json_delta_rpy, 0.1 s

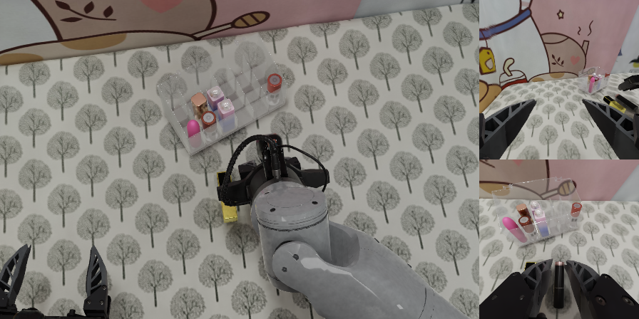R 469 -91 59, 64 0 -76, 0 -100 0, 25. L 363 194 135, 96 -17 -24, -18 -98 -2, 79. Camera 150 -5 952, 35 -5 -93, -15 -99 0

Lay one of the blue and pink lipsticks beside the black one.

{"right": {"position": {"x": 3.4, "y": 2.0, "z": 1.3}, "rotation": {"roll": 0.9, "pitch": -0.9, "yaw": 0.5}, "grip": 0.31}}
